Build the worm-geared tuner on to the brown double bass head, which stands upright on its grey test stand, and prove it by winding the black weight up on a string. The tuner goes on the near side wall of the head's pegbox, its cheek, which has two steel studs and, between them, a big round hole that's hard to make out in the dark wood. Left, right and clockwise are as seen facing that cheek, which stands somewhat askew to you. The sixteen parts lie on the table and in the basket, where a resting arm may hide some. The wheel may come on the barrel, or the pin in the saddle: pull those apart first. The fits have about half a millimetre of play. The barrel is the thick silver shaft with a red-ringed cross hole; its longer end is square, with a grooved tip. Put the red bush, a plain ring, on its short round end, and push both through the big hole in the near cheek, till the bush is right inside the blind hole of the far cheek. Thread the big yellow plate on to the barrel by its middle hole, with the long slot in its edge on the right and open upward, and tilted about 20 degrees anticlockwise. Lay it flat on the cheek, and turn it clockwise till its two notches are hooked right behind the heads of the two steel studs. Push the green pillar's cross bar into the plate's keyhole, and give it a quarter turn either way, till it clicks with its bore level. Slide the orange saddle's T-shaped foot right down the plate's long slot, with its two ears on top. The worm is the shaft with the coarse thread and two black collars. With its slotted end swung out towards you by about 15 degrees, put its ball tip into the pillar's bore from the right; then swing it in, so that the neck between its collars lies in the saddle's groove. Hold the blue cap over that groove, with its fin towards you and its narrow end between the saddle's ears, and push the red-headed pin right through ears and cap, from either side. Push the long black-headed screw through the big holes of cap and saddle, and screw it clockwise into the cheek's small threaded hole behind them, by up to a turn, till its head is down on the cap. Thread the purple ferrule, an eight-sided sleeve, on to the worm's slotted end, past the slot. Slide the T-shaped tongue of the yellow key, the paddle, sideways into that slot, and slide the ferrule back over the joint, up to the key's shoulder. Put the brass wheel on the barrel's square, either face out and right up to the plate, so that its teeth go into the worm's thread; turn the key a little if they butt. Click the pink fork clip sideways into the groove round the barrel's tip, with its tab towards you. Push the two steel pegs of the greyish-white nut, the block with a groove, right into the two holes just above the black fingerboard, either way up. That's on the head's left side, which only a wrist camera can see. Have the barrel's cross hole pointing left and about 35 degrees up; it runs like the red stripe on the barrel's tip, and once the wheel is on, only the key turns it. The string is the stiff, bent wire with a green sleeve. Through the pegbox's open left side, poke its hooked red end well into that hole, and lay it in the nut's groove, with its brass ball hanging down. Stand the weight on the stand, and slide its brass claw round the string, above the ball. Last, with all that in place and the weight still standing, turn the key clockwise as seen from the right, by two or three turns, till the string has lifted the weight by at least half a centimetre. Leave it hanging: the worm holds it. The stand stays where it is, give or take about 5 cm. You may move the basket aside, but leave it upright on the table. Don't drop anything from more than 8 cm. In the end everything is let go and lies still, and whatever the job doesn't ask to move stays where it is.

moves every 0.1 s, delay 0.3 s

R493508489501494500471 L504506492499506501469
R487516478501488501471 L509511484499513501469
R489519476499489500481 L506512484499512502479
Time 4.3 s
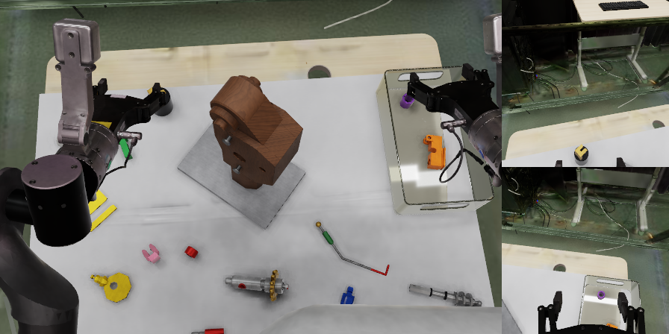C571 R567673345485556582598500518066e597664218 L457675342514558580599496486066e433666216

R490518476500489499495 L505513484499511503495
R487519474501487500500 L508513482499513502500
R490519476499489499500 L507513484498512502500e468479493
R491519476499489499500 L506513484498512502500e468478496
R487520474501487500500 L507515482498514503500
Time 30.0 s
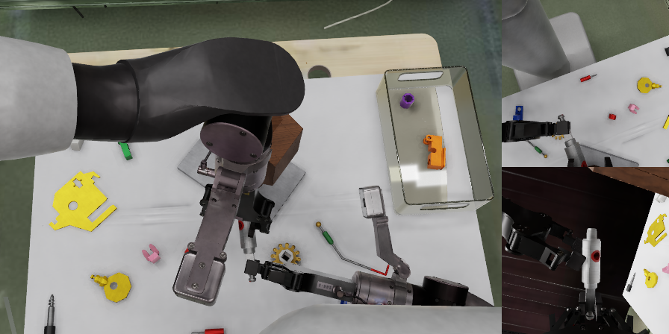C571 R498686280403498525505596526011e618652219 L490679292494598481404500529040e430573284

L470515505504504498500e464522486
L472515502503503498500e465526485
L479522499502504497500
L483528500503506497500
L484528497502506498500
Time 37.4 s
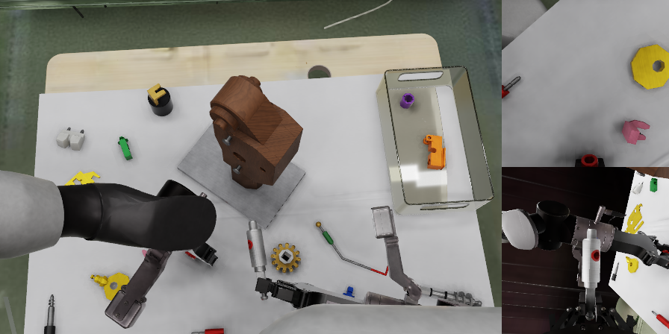C571 R503694273406514530521596519011e623646214 L473739294501600500417501556021e417618279

R522518494493504488490
R514509498496502493490
R504501498
L501488500
L503476500500500499490
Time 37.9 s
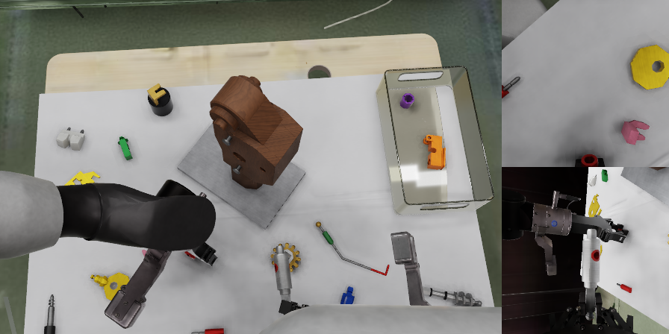C571 R512703268412534533538592507011e628639211 L473739294501600500417501555021e417617279

L514469503499498494490
L521469504497497491490
L523469505497497490490
L525471505498497489490
L528472504497497488490
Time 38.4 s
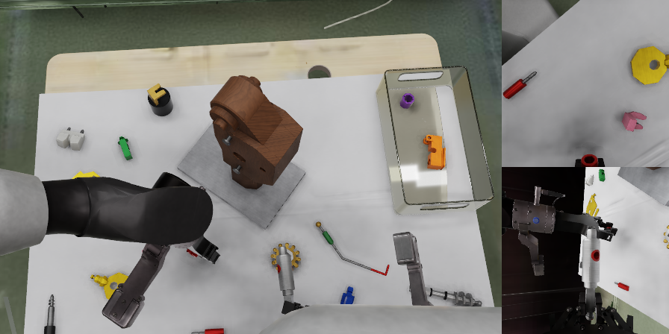C571 R512703267412534532538592507011e629638211 L478727294509600497415509553021e413613278

L528474503497497488490
L529475504497497488490e493501494
L530476501497497487490e494503494
L528478500497496488490
L528480498497496488490
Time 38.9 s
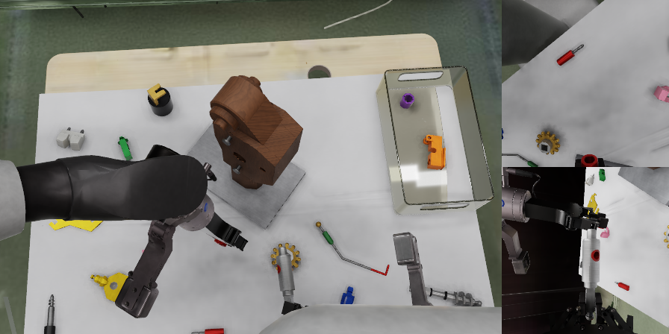C571 R512703267412534532538592507011e629638211 L490716296528596493416527548021e410610276

L532479498497497486490
L527483497497497488490
L527485496498497488490
L528485494498497487490
L525487494497497489490
